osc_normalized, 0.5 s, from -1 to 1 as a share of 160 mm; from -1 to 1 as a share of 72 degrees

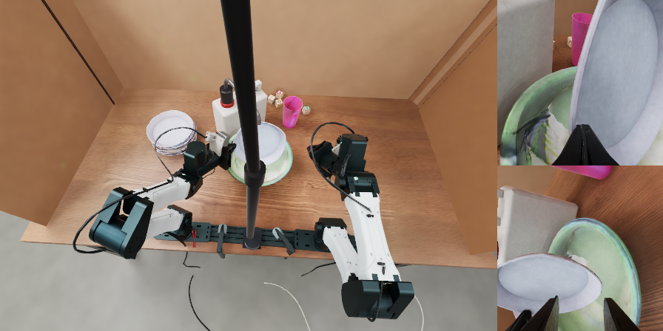R 250 -182 233, 73 36 -58, -32 -57 -76, 30. L 294 92 166, 76 -61 -24, -59 -79 15, 2. Camera -187 6 878, 49 3 -87, 7 -100 1

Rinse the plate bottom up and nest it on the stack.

[0.000, 0.001, 0.000, 0.000, 0.000, 0.001, 0.36, -0.106, -0.070, 0.329, 0.354, -0.558, -0.128, 1.00]
